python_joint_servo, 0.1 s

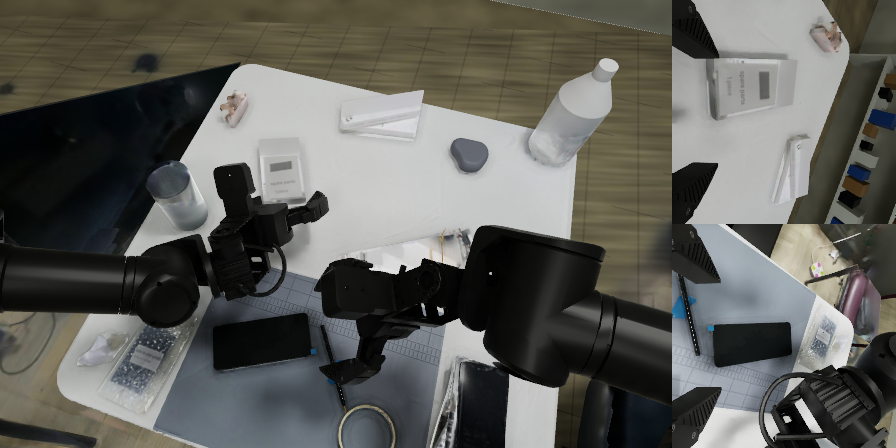R joints -90 -38 101 -118 -54 34 36, 316 84 114, -21 56 -80, 92 38 3, 108. L joints -73 60 -109 -116 107 -24 53, 553 216 56, 77 2 -64, 23 -94 25, 108. Camera 172 10 759, 44 14 -89, 30 -95 0
right.servo_j([-1.564, -0.663, 1.759, -2.067, -0.942, 0.586, 0.622])
right.gripper.move(0.108)
left.servo_j([-1.272, 1.046, -1.902, -2.018, 1.861, -0.423, 0.930])
left.gripper.move(0.108)

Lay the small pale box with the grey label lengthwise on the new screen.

left.servo_j([-1.434, 0.940, -2.022, -1.969, 1.955, -0.437, 1.062])
